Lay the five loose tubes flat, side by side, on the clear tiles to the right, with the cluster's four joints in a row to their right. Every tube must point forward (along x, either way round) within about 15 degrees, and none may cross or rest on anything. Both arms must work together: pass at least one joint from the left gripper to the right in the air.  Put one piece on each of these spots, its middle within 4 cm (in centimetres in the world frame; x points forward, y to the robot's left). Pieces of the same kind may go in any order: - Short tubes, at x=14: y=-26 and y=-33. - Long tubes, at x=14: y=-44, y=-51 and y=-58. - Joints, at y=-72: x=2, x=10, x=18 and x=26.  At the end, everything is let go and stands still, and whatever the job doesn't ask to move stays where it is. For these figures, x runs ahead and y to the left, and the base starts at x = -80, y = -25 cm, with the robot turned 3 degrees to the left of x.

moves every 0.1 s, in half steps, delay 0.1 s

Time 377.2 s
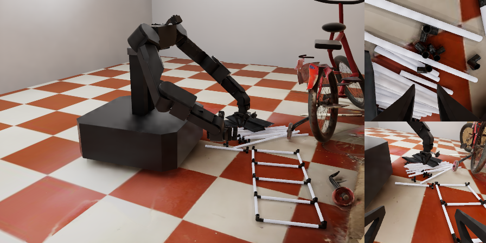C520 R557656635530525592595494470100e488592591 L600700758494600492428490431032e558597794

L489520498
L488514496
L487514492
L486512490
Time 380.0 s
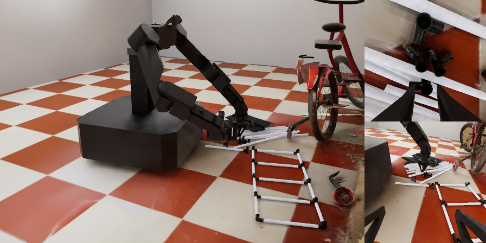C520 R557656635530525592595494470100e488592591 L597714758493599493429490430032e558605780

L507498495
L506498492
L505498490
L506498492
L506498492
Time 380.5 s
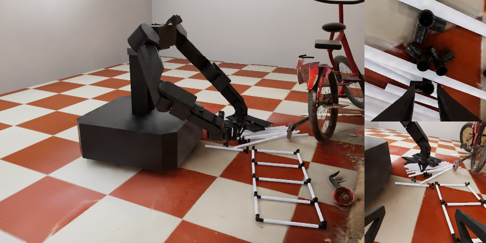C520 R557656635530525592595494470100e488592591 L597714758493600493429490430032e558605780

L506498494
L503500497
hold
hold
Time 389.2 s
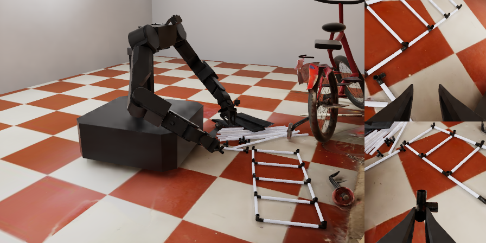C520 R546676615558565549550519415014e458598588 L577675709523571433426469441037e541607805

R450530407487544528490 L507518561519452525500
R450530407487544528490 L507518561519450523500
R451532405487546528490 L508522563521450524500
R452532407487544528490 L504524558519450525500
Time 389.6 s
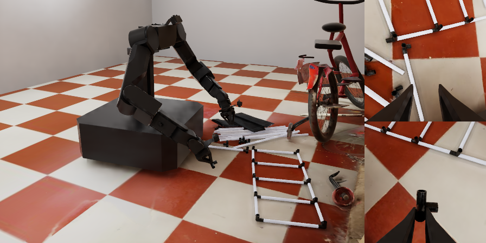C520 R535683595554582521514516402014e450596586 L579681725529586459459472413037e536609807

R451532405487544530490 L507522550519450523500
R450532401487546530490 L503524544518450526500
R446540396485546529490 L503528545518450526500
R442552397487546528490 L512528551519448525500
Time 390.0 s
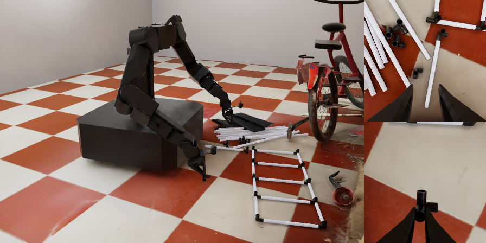C520 R526689576538592498481506402014e449596587 L579686738523596484498484401037e535612805

R443576418492532520490 L519546559521448524500
R450596443498516507490 L530556555520452520500
R464594460498508505490 L524578532511468513500
R464590464496506508490 L518594515505484507500
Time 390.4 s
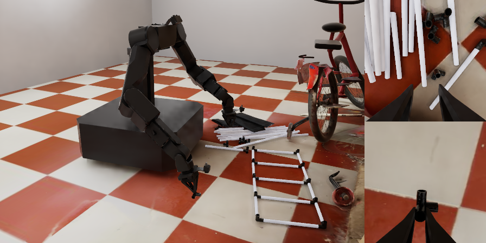C520 R515706565530595491467501406014e454602590 L582696749512599502527499404037e536616798

R486566478499504504490 L505582507502492506500
R494548483498506505490 L503562508501494504500
R499522485 L508528504
R499508492 L507510502
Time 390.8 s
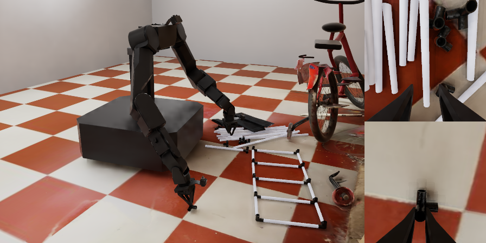C520 R513716563528595490465500406014e462607594 L582709751510599504529501404037e536619792

R504500494 L507500491
R507498495 L507500489
R507498495 L507500489
R507498495 L507500489
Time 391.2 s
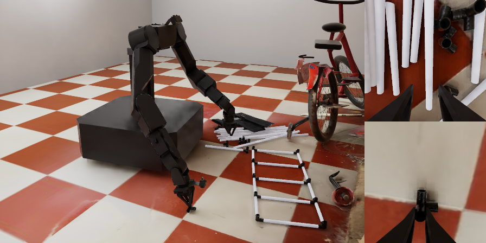C520 R513716563528596490465500406014e462607595 L582709751510599504530501405037e536619792

R507498495 L505500490
R506500498 L504500494
hold
hold
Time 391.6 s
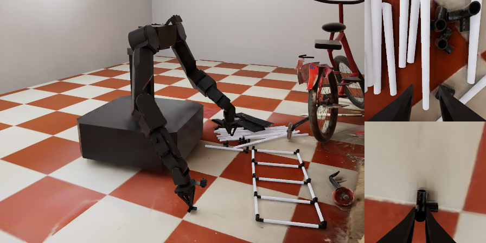C520 R513715562528595489465499406014e463607594 L583708750510599503530500405037e536620791

hold
R503504501
hold
hold
hold
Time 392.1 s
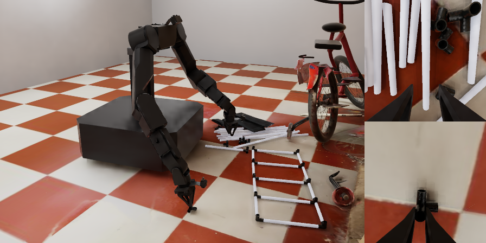C520 R513716562528595489465500406014e463607595 L583709750510599503530500405037e536620791

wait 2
R500502500500500500521 L502510499
R500500500500500500521 L504518499
R500490500500500500518 L503528501
R501478502 L501534504
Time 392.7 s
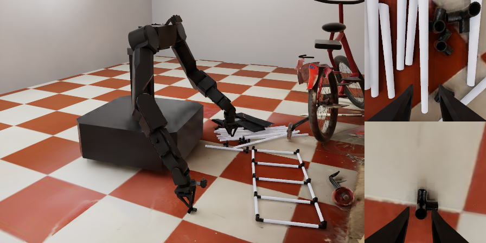C520 R513716562527596489465499406033e462606594 L584711749510599502530499405037e536620789

R503462503 L501536508
R491454499 L501536510
R489460498 L501530508
R495468504 L501524508
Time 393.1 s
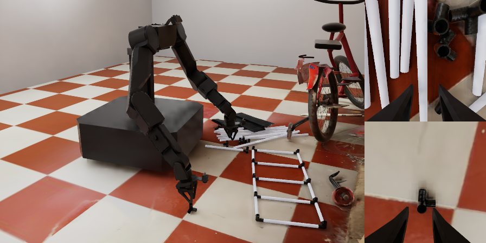C520 R514708562527596488466498406033e457603591 L585717750510599503530500405037e536621786

R500484506 L500514506
R496496506 L500506506
R490502501
R487502500
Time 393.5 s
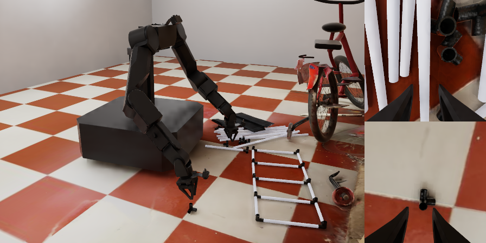C520 R516706562528595489466499406033e455602590 L584718750510599503530500405037e537622784

R487502500
R489502500
R490502497
R497500497
hold
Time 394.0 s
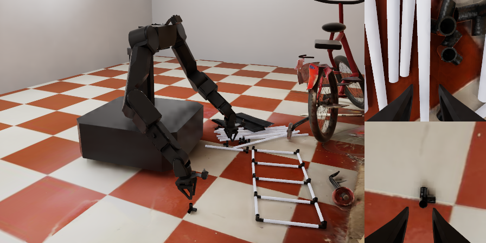C520 R514706562528595489465499406033e454602590 L584718750510599503530500405037e537622784

hold
hold
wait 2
R506478504500500500519 L500502500500500500463
R512454510500500500519 L499502498500500500463
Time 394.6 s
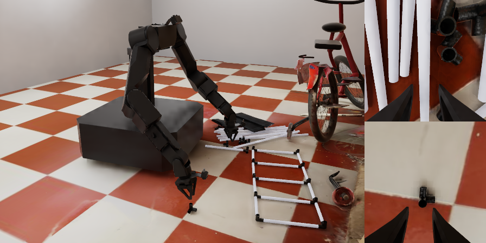C520 R514705563527596489464499407041e452600589 L584718750510599503530500405024e537622784

R533412520501496496511 L500502500500500500476
R547384530502496495500 L500502500500500500489
R571380557507492491500 L497490497500498500489
R587390577511490490500 L493478492501498502489
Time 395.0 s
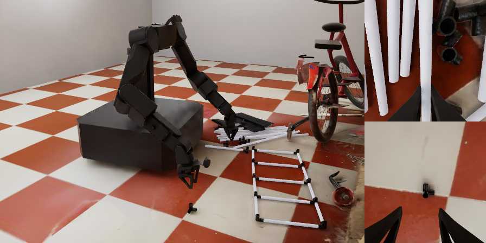C520 R518686566526596490463500407052e447594585 L584718750509599504531501405012e537621785

R595418600520488491500 L490460484
R608432612526488489500 L488448483499500498490
R617434607525492487500 L474438469502492487490
R616440611525490487500 L457436450505486479490
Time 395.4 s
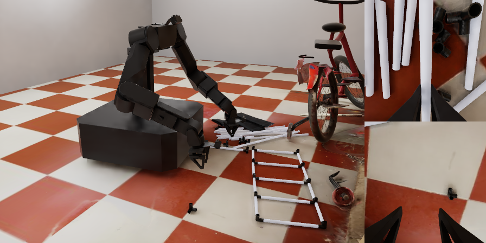C520 R533673585528596506467516407052e450593585 L584708748512599508537503407012e535622787

R610442611526490489500 L443440395489506483490
R609442608526492491500 L440442343473530489490
R609442608526492489500 L444438331469542490490
R607442608526492489500 L444442342470546494490
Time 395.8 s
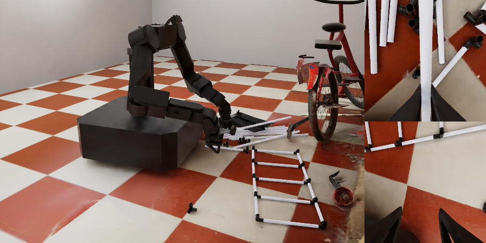C520 R551662605531592525472534410052e461598588 L576696727523597496528490405012e531625786

R603442610524490491500 L444446348471548496490
R602442608524490491500 L451440345470548494490
R604444607524492491500 L455434344469548492490
R599450605525494493500 L452436347469548492490
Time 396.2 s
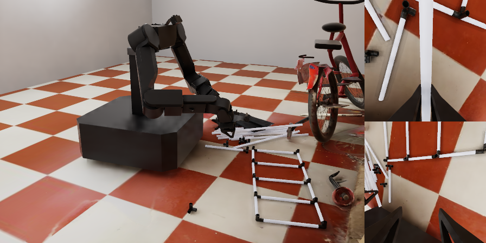C520 R569651626534584543480551416052e476603594 L567685699520593470497470405012e534625780

R595484604522494496500 L447442351472546493490
R593512605516494497500 L447444358475544494490
R576562594509498501500 L456454382477538495490
R561594582 L468468410483528495490
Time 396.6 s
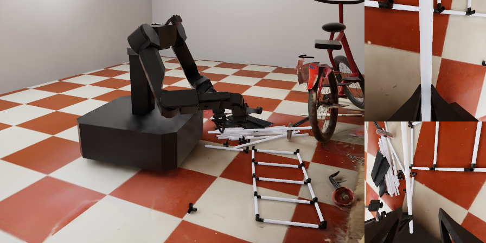C520 R586650647535576555485563423052e491607605 L558673671512584447468452418012e538624771

R540596554 L480492461495514498490
R528578537498500505500 L487508488
R520538514 L491510499
R514514497 L493508498
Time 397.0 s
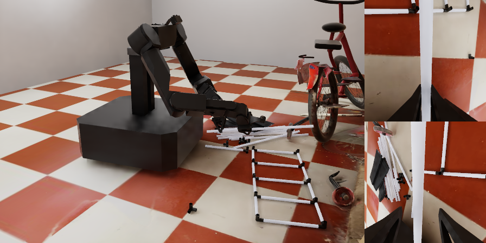C520 R591665656534576556483563424052e499611614 L557671667510582444464450421012e540624766

R513498495 L491508499
R514496497 L493506498
R510498499 L495506498
R510498499 L497504499
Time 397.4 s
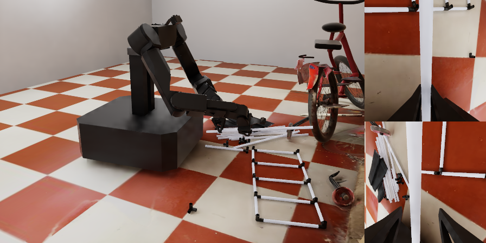C520 R591665655534576555483563424052e500611615 L556672667509583445463451421012e540624766

R510496503 L497502497
R506500504 L497500497
R501502504
R500504500
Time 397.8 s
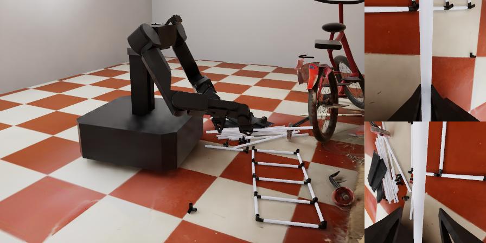C520 R592665656534576555484562423052e501610615 L556672667509583445463451421012e540624766

hold
hold
R500502500500500500460
R500502500500500500460
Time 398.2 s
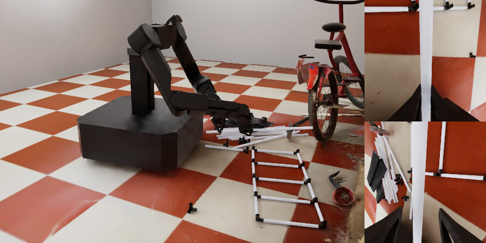C520 R592665656534577555484562423038e501610615 L556672667509583445463451421012e540624766

R501502502500500500462
R500502500500500500483
R499502498500500500489
R499502498500500500489
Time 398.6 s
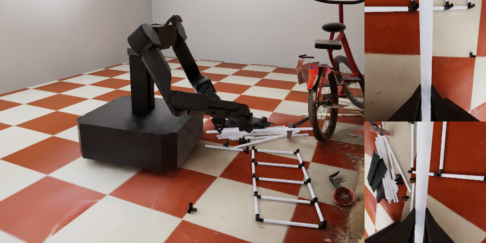C520 R592665656534576555484562423012e501610615 L556672667509583445463451421012e540624766

R499502498500500500489
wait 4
L500502500500500500521
L500502500500500500521
L500502500500500500518
hold
hold
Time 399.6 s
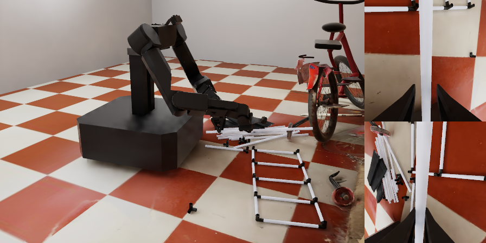C520 R592665656534576555484562423012e501610615 L556672667509583445463451421031e540624766

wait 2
L500492506
L498482513
R490506483497500503490 L499466526
R479512465491500505490 L503458537
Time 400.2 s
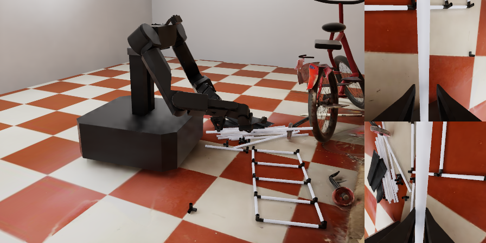C520 R592665656533577555484562423012e500610614 L554669667508583445463451421031e540623768

R464520434483500506490 L518472564504494494500
R451526409479502507490 L529488575508490493500
R436532393474500511490 L533512588512488492500
R426538386473500514490 L538530595514486491500
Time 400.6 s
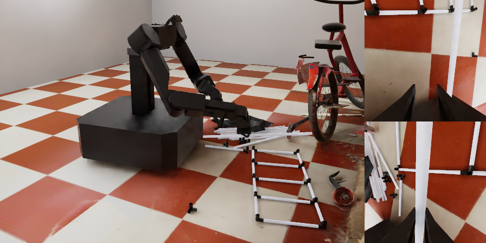C520 R585668639530585543481550415012e496607607 L558665679514585449465457417031e541621776

R419544385471500515490 L536542602515482495500
R418546383471500515490 L535544604517482494500
R419544385473498514490 L540540600516482492500
R420544384471498515490 L541540602516482492500
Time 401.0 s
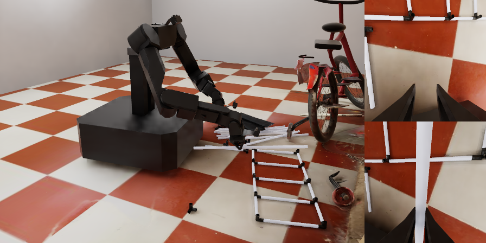C520 R572675616522594525478530407012e488603598 L565672696524588459471466410031e539619786

R413548382472502516490 L541544604516482492500
R405554383473504518490 L541546609519480493500
R385562403474504518490 L540550613521480493500
R370566427481504517490 L541546609519480493500
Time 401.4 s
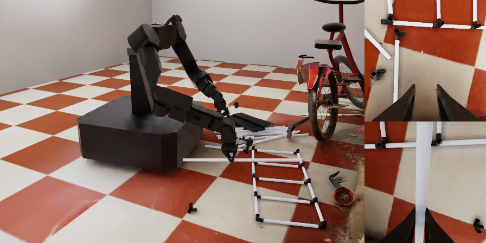C520 R557682593515599506475509404012e479600593 L573678712533590471479477405031e536618794

R354570471489504517490 L540548611519480493500
R357566509494504513490 L542548612519480493500
R363558545499500509490 L538548614521480493500
R370554559502500506490 L539546616521480493500
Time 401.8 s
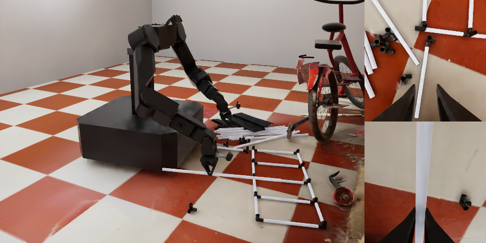C520 R530695590506600498470500405012e465601590 L580685730542590484489488401031e534617799

R370552559504502505490 L541552609519482493500
R370550557504504505490 L541558604517482494500
R371548554506506504490 L540568581514486497500
R373548554506506506490 L535574557509490501500
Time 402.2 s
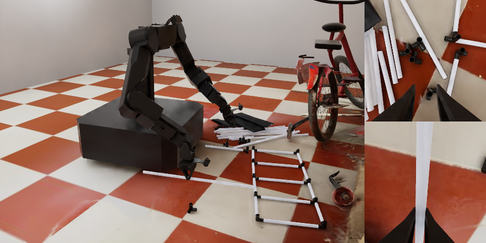C520 R505706600503600499467500405012e451604592 L589694745548588496497497400031e532617800

R405562538504504505490 L528570532506492504500
R441576525 L528556513503494501500
R471572508501504504490 L528536507
R482560509502504506490 L522528513503494501500
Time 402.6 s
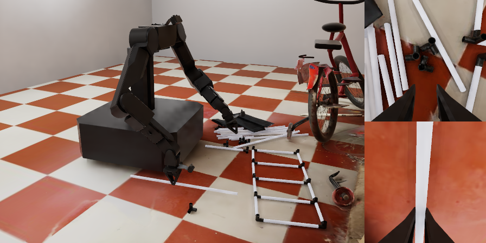C520 R492717605502600501466502406012e445607595 L593705747547588498498499400031e533619796

R492534501 L512518515
R500512494 L510508509
R504502494 L506502504
L505500502
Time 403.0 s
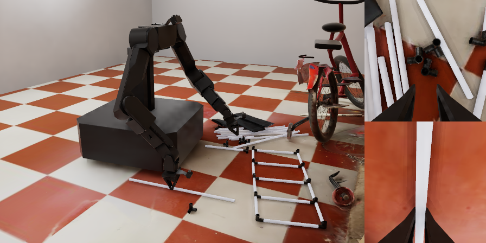C520 R491721605500600501465501406012e446610598 L594707749547588500499501400031e534619794

L505500502
L505500502
L507500502
L505500502
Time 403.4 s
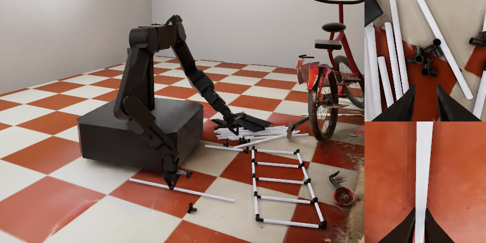C520 R491721605500600501465501406012e447610598 L594707749547588500500500400031e534619794

hold
hold
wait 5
R501502502500500500523 L502508499
R499502503500500500523 L504516499
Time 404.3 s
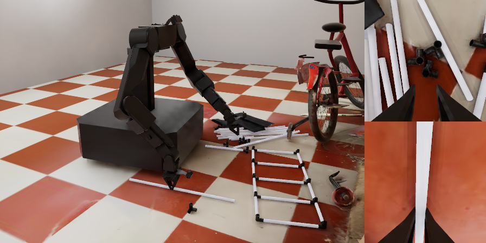C520 R491721605500600501465501406015e447610598 L595707749547588500500500400031e534619794

R501494502500500500519 L509524501
R501486504 L511526502
R500474500 L515528505
R501466502 L515532507
